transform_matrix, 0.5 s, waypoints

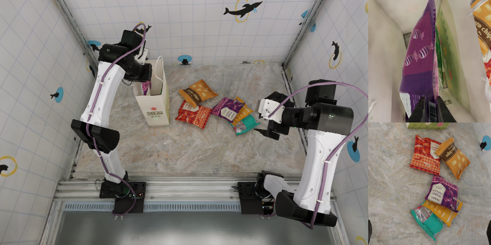R 182 -237 349, 49 53 -69, 87 -26 42, 96. L 396 186 306, 43 -13 -89, -15 -99 8, 9. Camera -174 0 943, 49 3 -87, 1 -100 -3
right matrix: -0.046 0.870 0.491 0.182 0.811 -0.255 0.527 -0.237 0.583 0.422 -0.694 0.349; gripper: 0.096
left matrix: 0.889 -0.151 0.433 0.396 -0.102 -0.986 -0.135 0.186 0.447 0.075 -0.891 0.306; gripper: 0.009

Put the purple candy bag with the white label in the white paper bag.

right matrix: -0.046 0.869 0.492 0.182 0.811 -0.255 0.527 -0.237 0.583 0.423 -0.693 0.349
left matrix: 0.908 -0.149 0.391 0.440 -0.054 -0.968 -0.243 0.165 0.415 0.200 -0.887 0.229; gripper: 0.000
